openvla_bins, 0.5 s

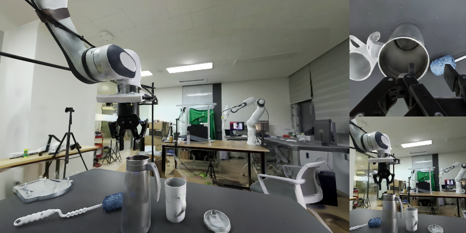R -166 111 437, 2 100 -9, -100 2 3, 46. Camera 344, 1 -100 8

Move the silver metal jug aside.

128 145 126 128 128 128 129
